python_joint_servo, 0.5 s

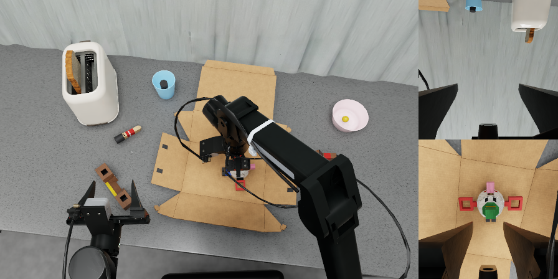R joints 34 127 104 -68 9 -55, 362 -43 137, 2 -14 -99, -100 1 -2, 42. L joints 0 3 2 -2 0 -2, 246 253 272, 100 0 -9, 0 100 -3, 84. Camera 60 52 956, 40 -2 -92, -2 -100 1
right.servo_j([0.585, 2.220, 1.808, -1.182, 0.150, -0.965])
right.gripper.move(0.042)
left.servo_j([-0.007, 0.045, 0.031, -0.031, 0.002, -0.035])
left.gripper.move(0.084)

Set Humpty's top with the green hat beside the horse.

right.servo_j([0.589, 2.228, 1.808, -1.195, 0.143, -0.969])
right.gripper.move(0.040)
